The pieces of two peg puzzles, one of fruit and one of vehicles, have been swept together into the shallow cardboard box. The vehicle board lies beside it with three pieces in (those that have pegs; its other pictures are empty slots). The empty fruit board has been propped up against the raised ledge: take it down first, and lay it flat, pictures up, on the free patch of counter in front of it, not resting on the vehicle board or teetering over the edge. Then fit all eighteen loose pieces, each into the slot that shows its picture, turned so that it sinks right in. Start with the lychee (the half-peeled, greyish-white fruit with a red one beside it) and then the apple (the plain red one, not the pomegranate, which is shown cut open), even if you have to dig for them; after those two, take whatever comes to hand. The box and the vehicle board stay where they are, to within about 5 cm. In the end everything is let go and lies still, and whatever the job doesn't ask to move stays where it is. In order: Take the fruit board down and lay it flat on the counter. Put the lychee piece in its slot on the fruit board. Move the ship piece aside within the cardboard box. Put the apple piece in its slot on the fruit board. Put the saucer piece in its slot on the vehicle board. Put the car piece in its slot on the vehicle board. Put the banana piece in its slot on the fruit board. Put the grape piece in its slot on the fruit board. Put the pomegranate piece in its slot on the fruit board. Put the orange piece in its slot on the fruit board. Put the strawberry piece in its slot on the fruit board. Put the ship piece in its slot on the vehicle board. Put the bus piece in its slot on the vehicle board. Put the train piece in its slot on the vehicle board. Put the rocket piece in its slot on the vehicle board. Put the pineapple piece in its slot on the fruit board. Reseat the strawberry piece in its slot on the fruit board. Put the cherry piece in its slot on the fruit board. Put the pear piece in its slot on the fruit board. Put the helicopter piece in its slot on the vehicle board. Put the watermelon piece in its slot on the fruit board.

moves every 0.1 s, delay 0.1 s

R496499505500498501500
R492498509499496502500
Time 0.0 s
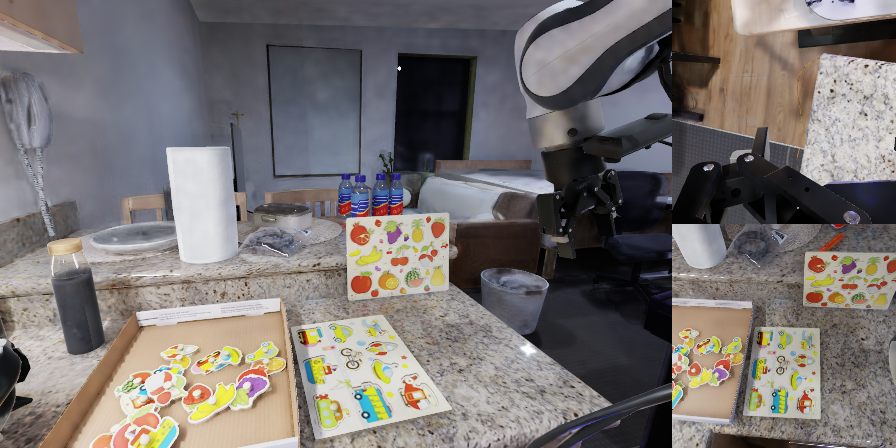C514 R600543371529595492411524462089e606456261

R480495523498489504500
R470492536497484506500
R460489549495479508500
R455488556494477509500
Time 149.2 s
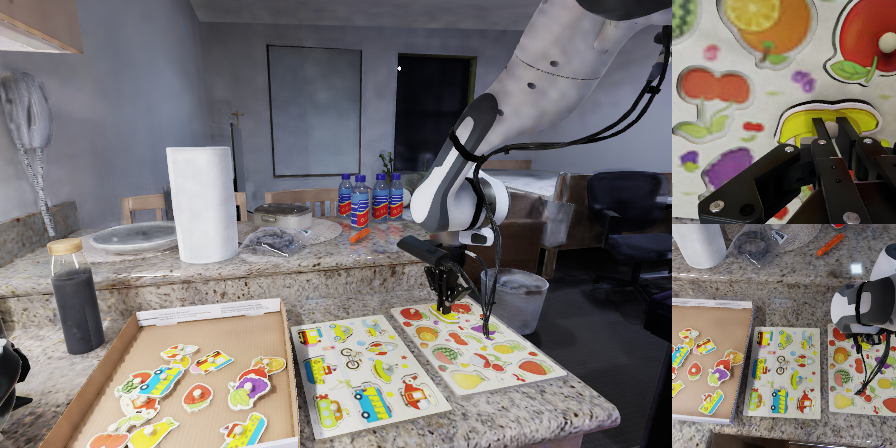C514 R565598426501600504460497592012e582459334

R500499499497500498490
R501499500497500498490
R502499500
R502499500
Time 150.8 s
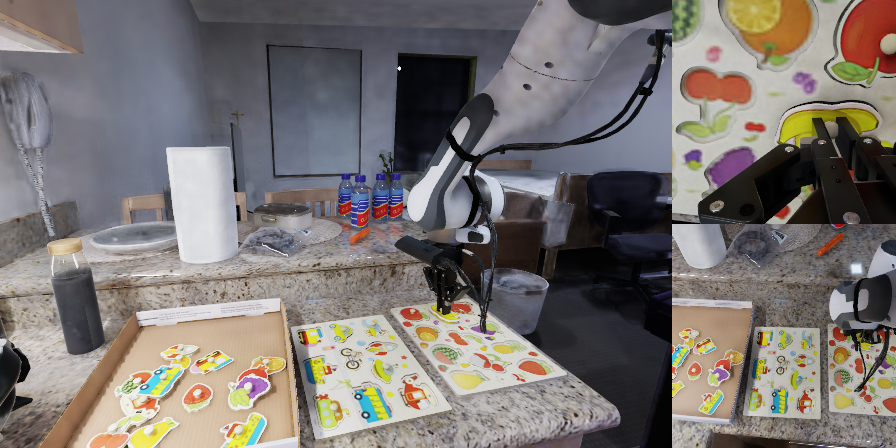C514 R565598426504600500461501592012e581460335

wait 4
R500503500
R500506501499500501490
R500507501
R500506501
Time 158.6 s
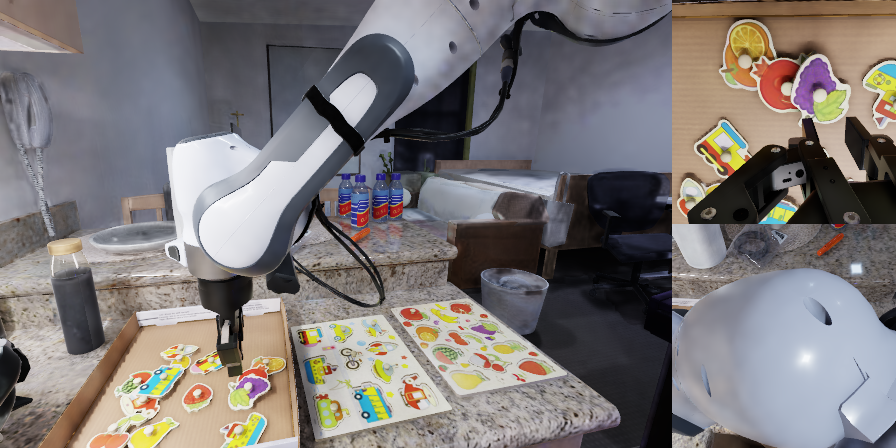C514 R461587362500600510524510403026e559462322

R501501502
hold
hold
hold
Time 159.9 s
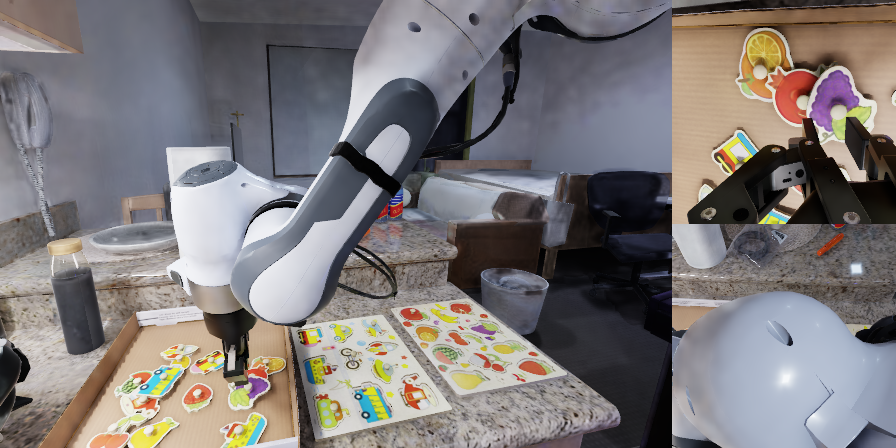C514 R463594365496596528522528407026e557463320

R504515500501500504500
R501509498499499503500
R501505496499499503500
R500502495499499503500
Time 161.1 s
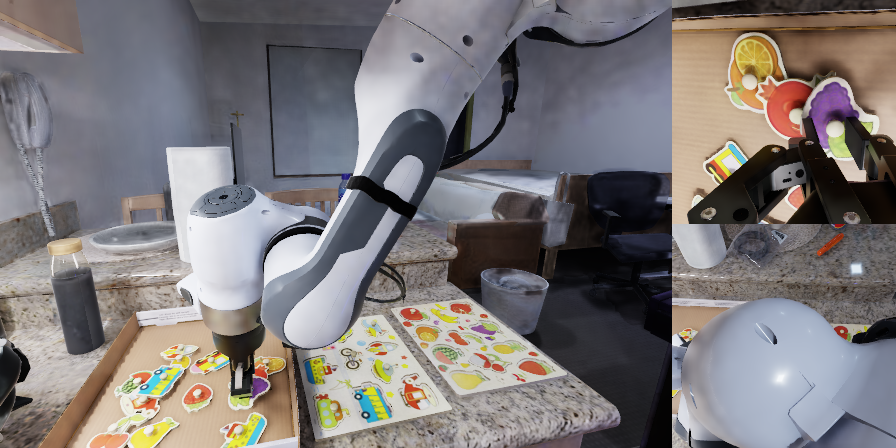C514 R463599365492595530521531407026e555464320

R503499499
R502499500
hold
hold
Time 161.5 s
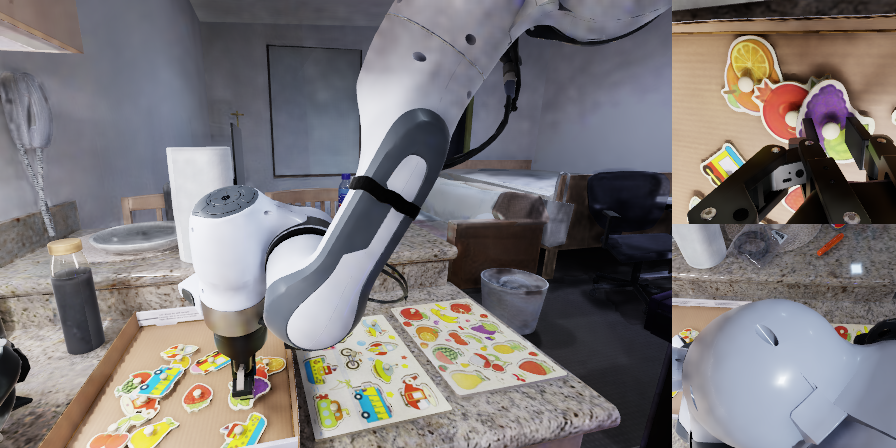C514 R464599364492595530521531407026e555464320

hold
R500498501
R500498501
hold
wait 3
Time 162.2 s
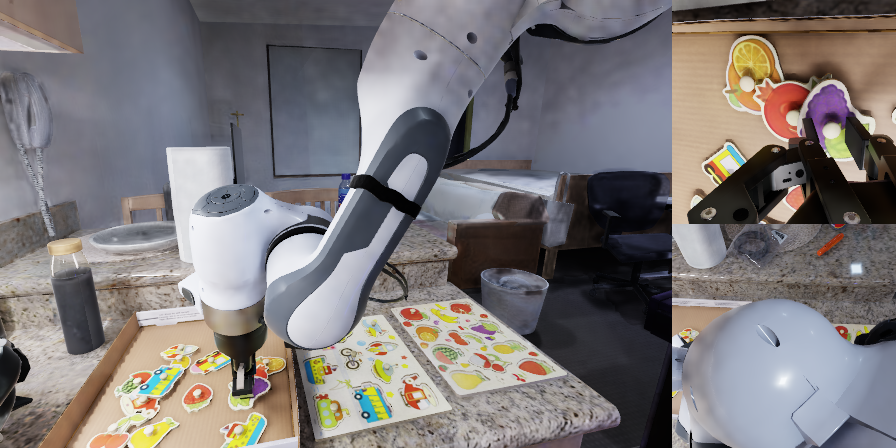C514 R464599365492595530521531407026e556463320

hold
R500500500500500499473
R500500500500500499473
R500500500500500499476
R500501500500500499487
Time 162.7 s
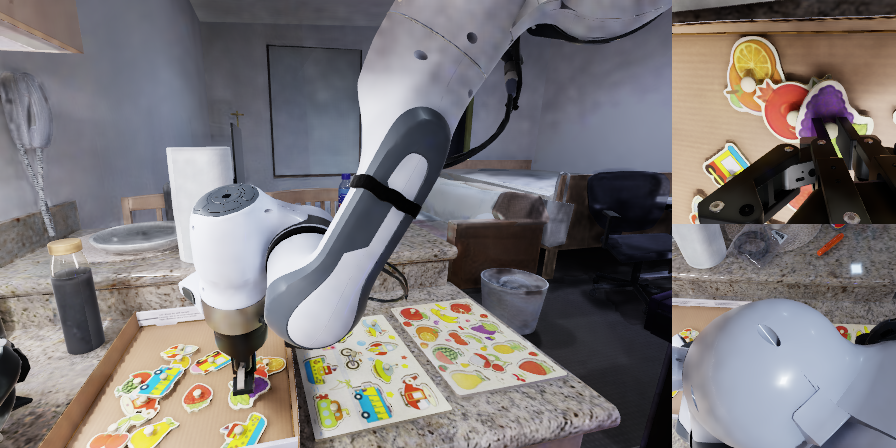C514 R464599365492595530521531407012e556463320

R500501500500500499487
R500501500500500499487
hold
hold
hold
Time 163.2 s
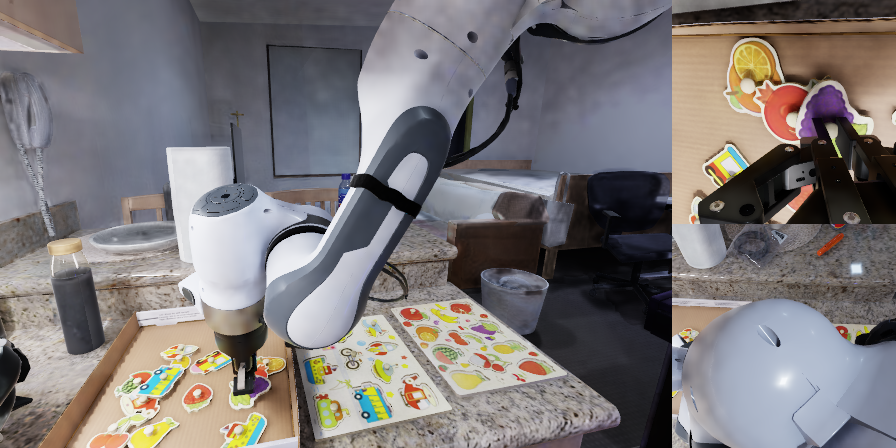C514 R464599365492595530521531407012e556463320

hold
R499495498
R499490497
R500483496496500500490
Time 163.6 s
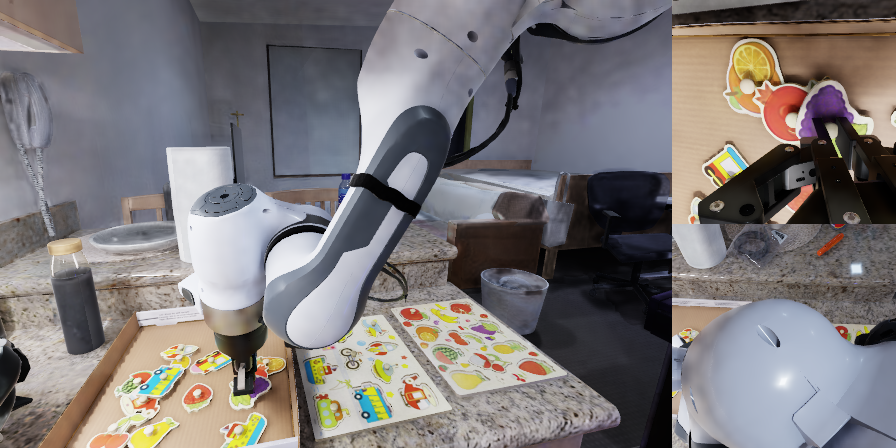C514 R464598364493595530521531407012e556463320

R500476495493500499490
R501473497488499498490
R501473498485499497490
R500475499482499496490
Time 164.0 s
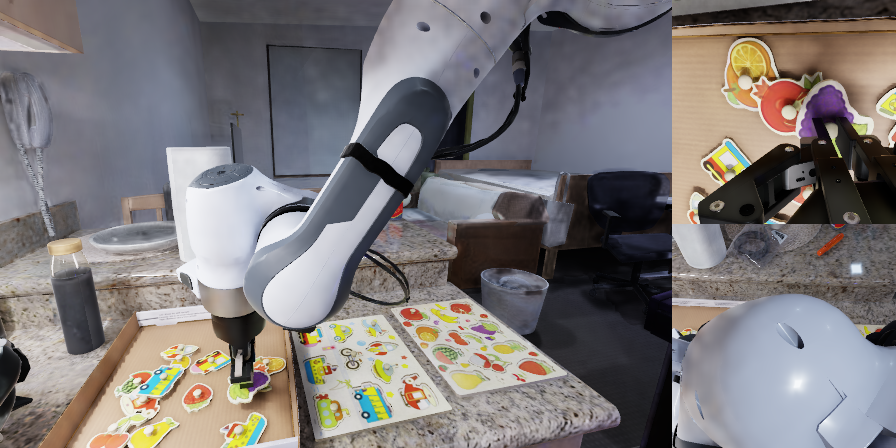C514 R465593363495597523521523405012e559461320

R498477500481499496490
R496482500484498497490
R495487501488498499490
R494494500493499500490
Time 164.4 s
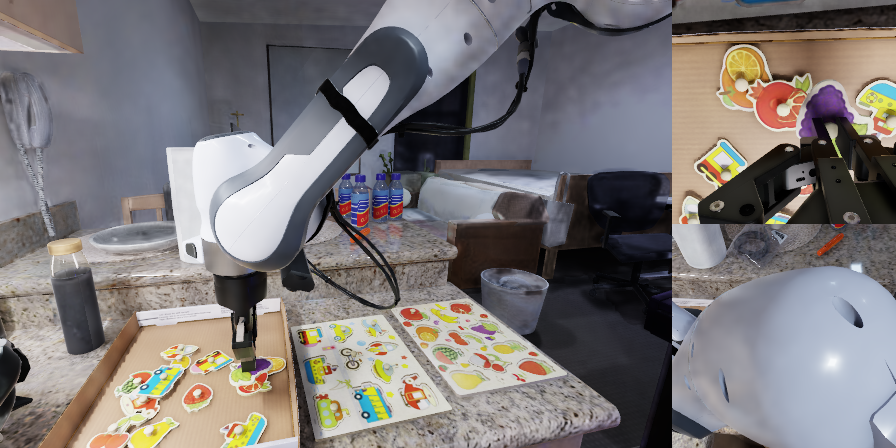C514 R466586363500600506521506402012e562460321

R494499499495499500490
R494502499497499501490
R493502500
R493502501
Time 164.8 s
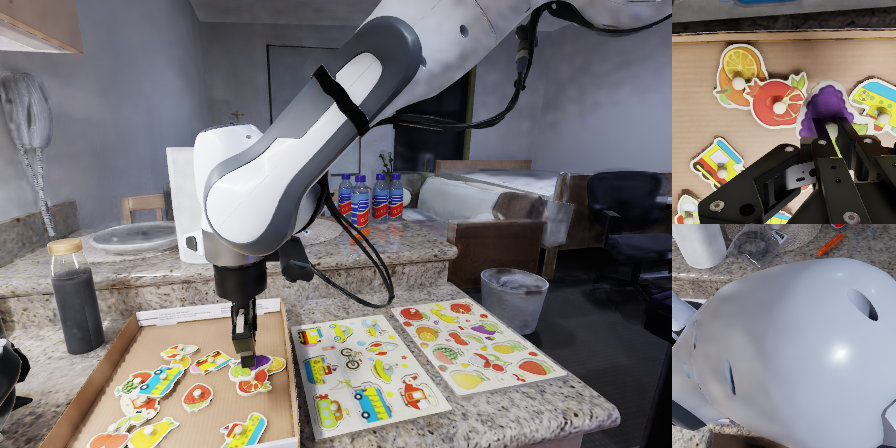C514 R466585362501600502522502402012e562460321

R494502502
R494502502
R496502502
R497501501
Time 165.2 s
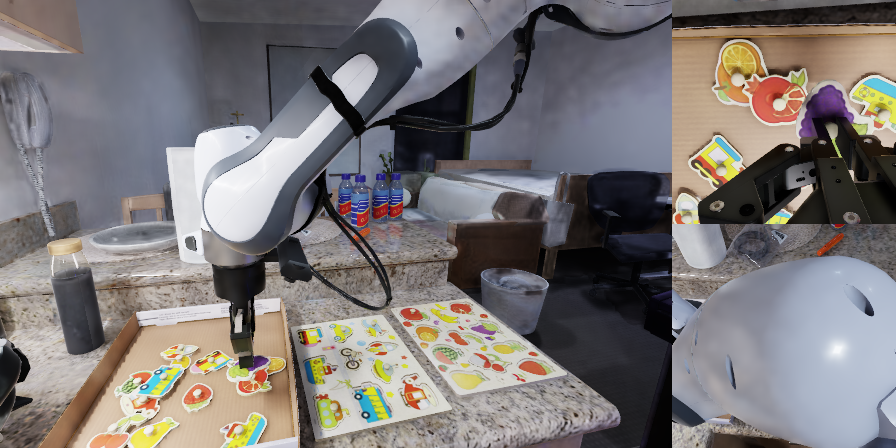C514 R465585362500600501522501403012e562461322

R498500500
hold
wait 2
R504500502500504500490
R508500503500507500490
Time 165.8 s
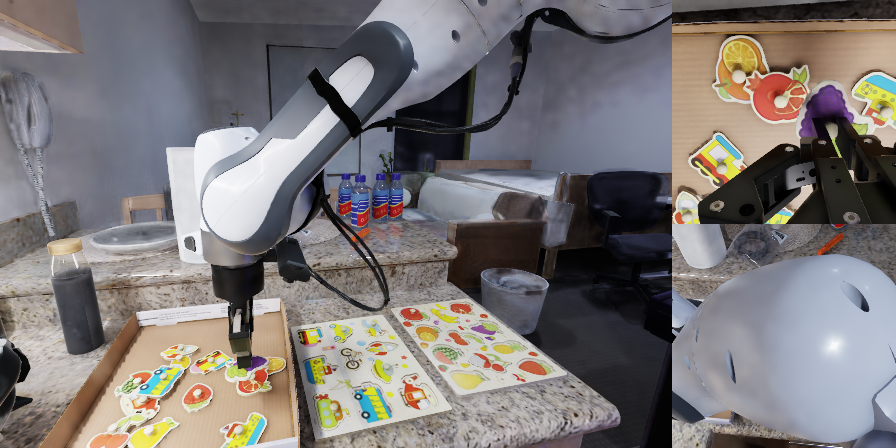C514 R464585362500600500522500403012e561461323

R521500509500517500490
R533500513501526499490
R547499518501535499490
R556497519502541499490
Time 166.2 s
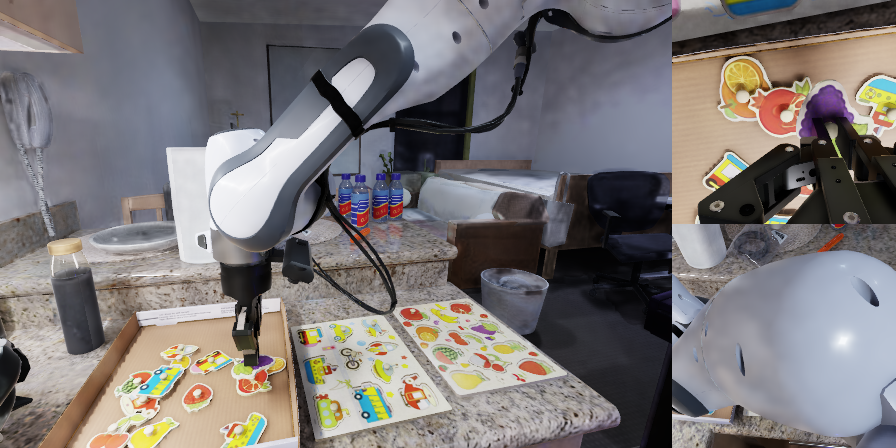C514 R468586365500600498507498400012e563461323

R560495519503544499490
R562494518503546499490
R563495516503546500490
R563495516503547500490
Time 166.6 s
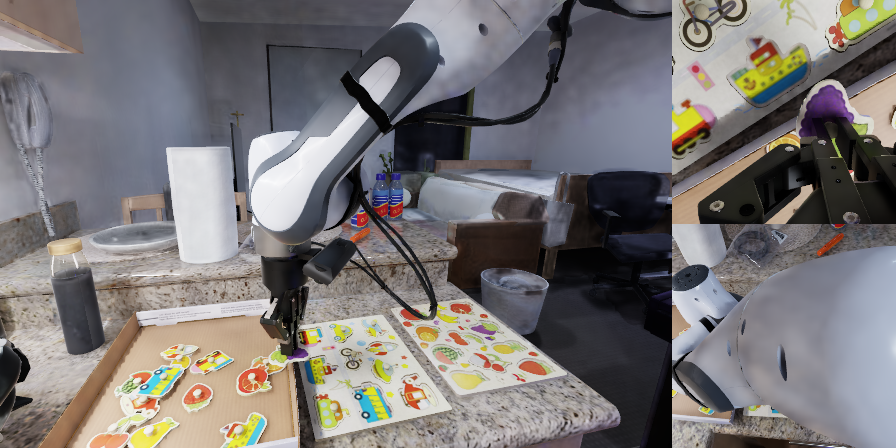C514 R483586373501600498465498406012e568458320

R563496516503547500490
R562495516503547499490
R561496515503547499490
R560496515503547500490
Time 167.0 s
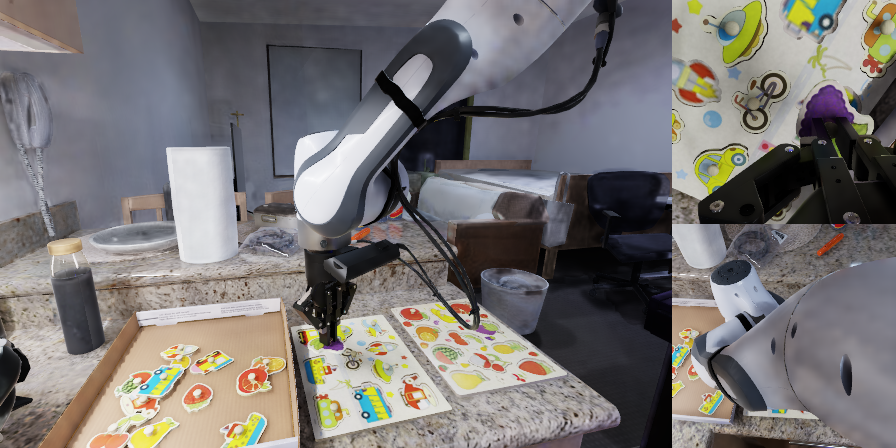C514 R499586379502600498427500432012e574454317

R560496515503547500490
R560496514503547500490
R560496514503546500490
R559497514503546500490
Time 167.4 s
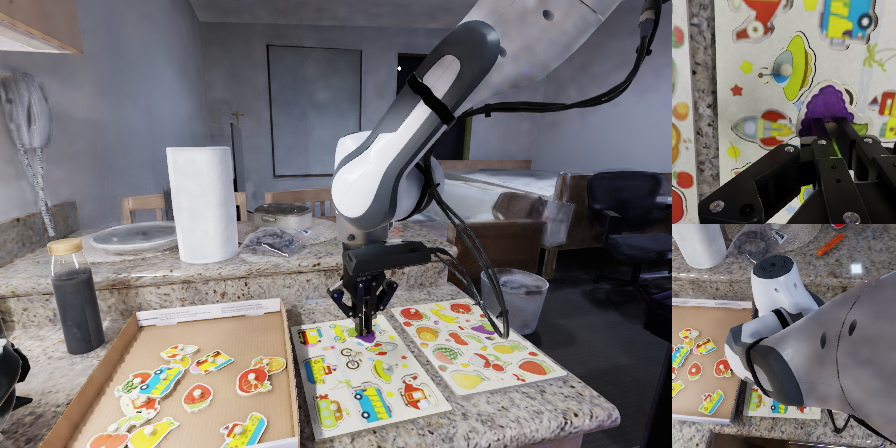C514 R515586386502600498404501472012e579452315

R559497514502547500490
R558497514502547499490
R557497514502547499490
R556497513503547499490
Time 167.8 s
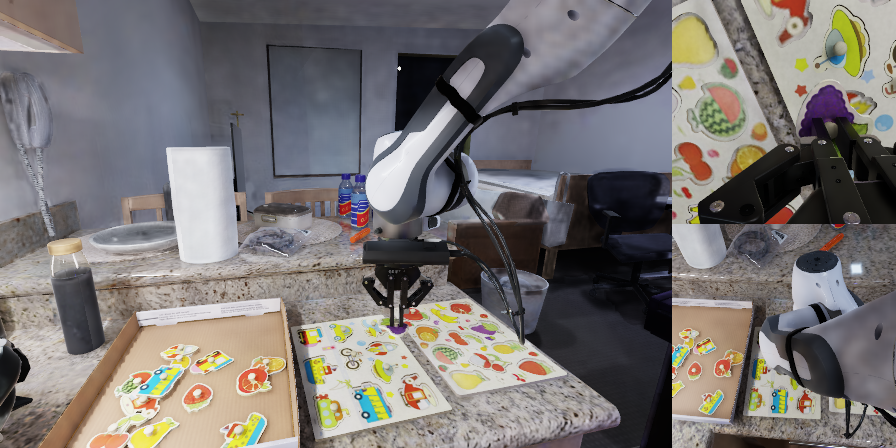C514 R532586393502600498402502517012e583451313

R556498512503547499490
R556498512503546499490
R556498513502546499490
R556499513502546499490
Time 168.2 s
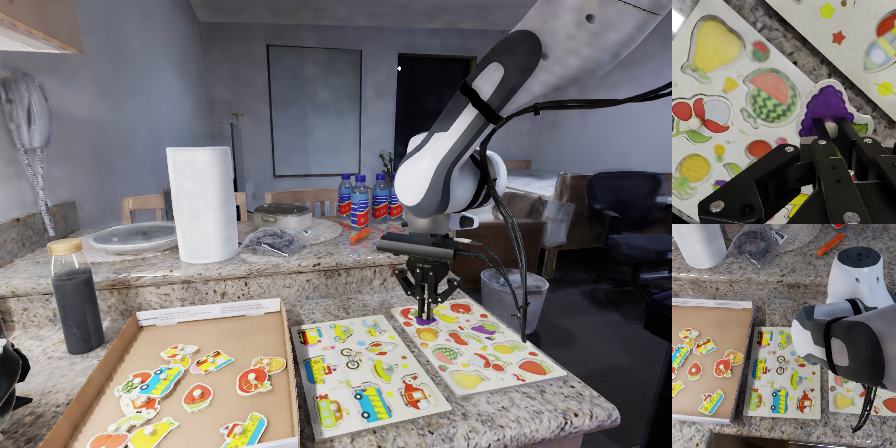C514 R548586399502600498420503560012e587451313

R556500514503547499490
R555502513502547499490
R554505513502546499490
R553508514502546499490
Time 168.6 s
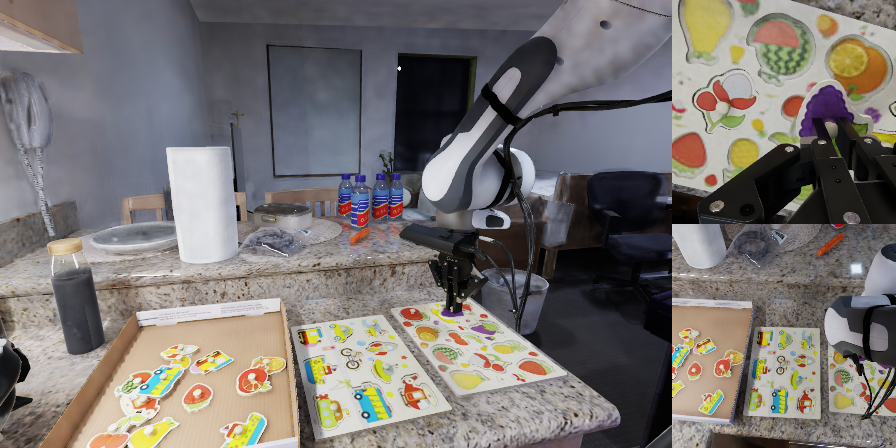C514 R565585406503600499455502589012e589451315

R549514514502544499490
R545519514502541499490
R535526511502533499490
R526530509501526499490
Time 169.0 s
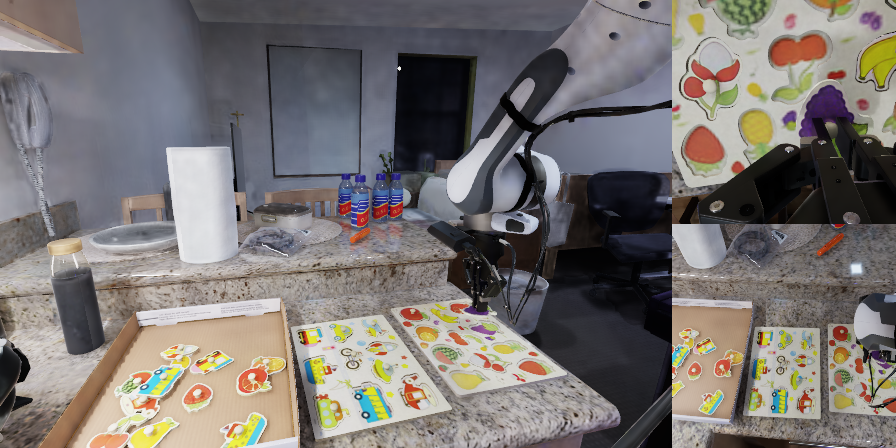C514 R580588410503600500495501600012e591451318

R514528506500517500490
R506524504500510500490
R502516503500506500490
R502508502501505499490
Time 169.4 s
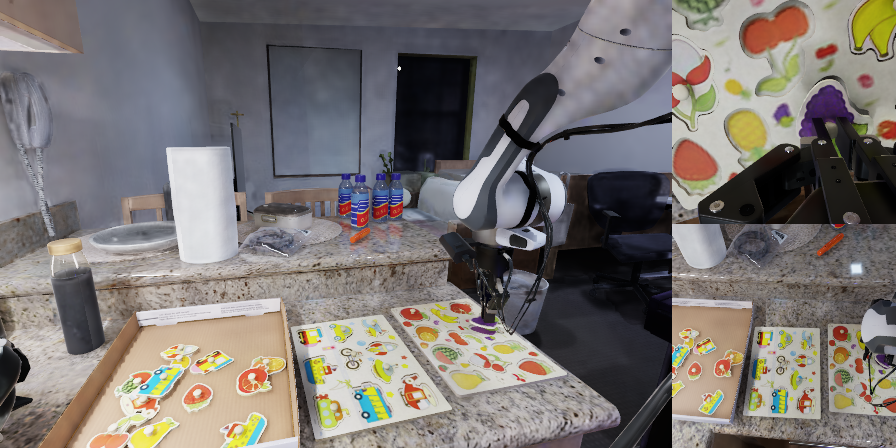C514 R585596412503600499510501599012e591453323

R501503501501504499490
R501501501501503499490
R501500500501503499490
hold
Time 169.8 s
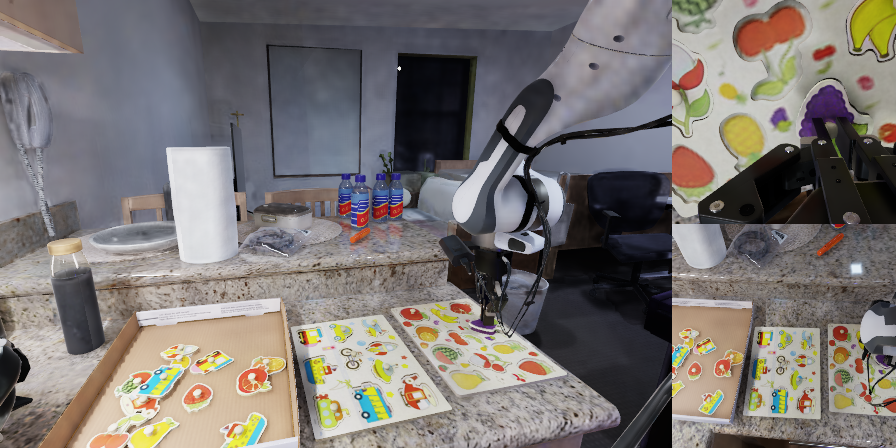C514 R585597412503600499512500599012e591454325

hold
R501501499
R502501499
R502501498
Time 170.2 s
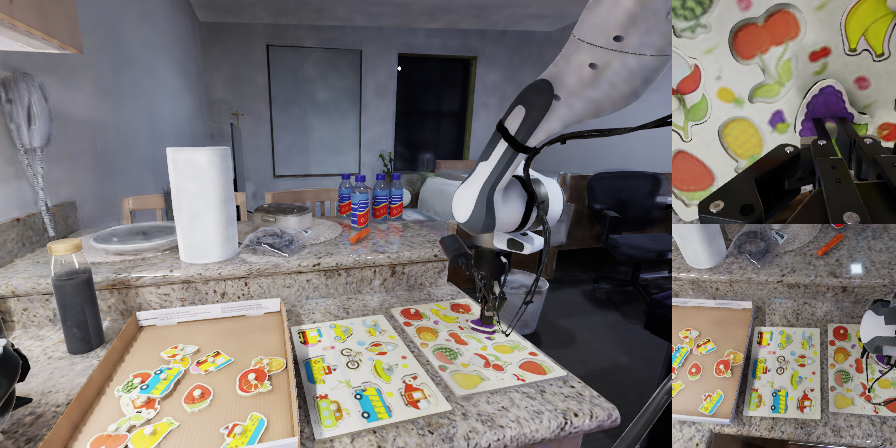C514 R585597413503600500514500599012e591454325

R502501498
R501501498
R501501498
hold
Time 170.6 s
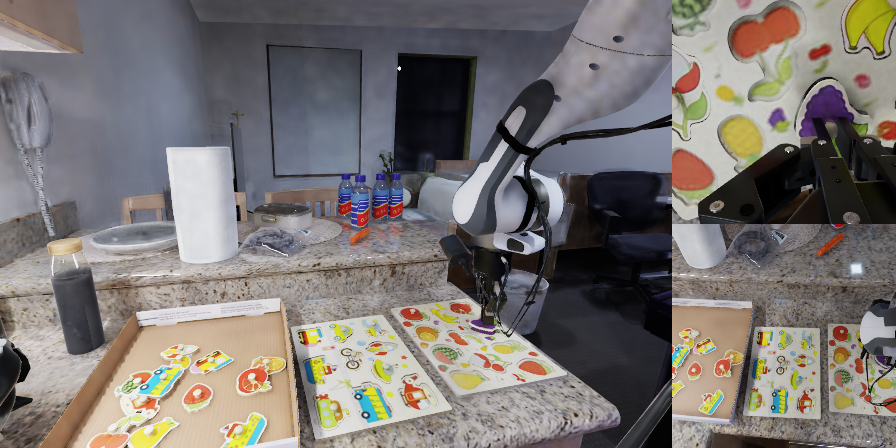C514 R585597412504600500514500599012e591454325

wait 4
R500502500499500501490
R501504501
R501504501
R500504501
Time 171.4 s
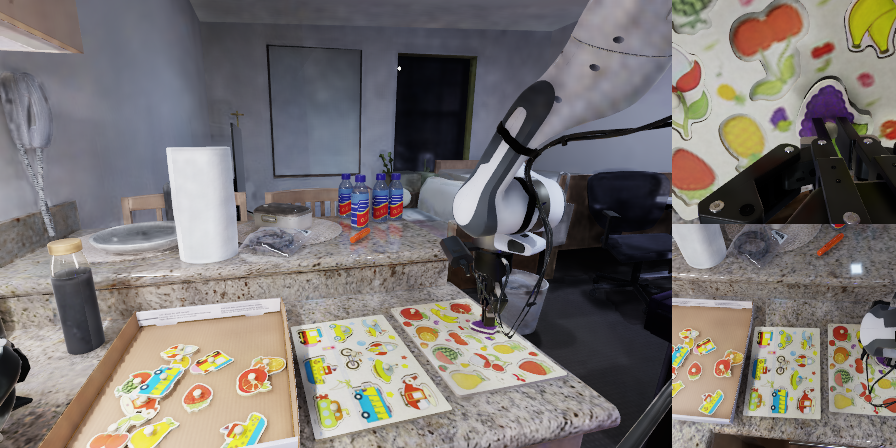C514 R585598412504600500514500599012e591454325

R500502502
R499501502
R499501502
R499501502
R499501502
R499501502
R500500502
